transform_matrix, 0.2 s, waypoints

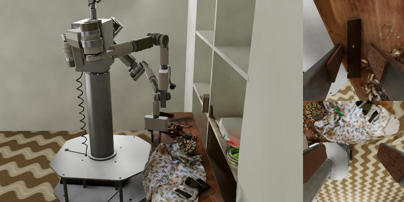R 433 -373 426, 1 2 -100, -1 -100 -2, 84. L 364 11 12, 0 0 -100, 98 -18 0, 42. Camera 512 -1775 941, -9 93 -34, 100 10 0
right matrix: 1.000 -0.013 0.009 0.433 -0.013 -1.000 0.022 -0.373 0.009 -0.022 -1.000 0.426; gripper: 0.084
left matrix: 0.185 0.983 0.005 0.364 0.983 -0.185 0.002 0.011 0.003 0.004 -1.000 0.012; gripper: 0.042

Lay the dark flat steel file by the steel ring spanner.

right matrix: 1.000 -0.012 0.009 0.434 -0.012 -1.000 0.022 -0.375 0.009 -0.022 -1.000 0.426
